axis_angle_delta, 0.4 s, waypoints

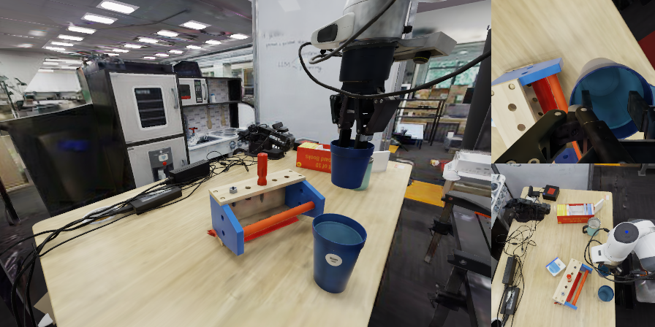R 398 186 238, 0 -2 -100, -79 62 -1, 41. Camera 313 604 342, 60 -72 -34, -77 -64 -1

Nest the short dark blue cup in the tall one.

position: -1.8 6.1 1.3; rotation: 0.87 0.01 -0.50 1.1; gripper: 8.1
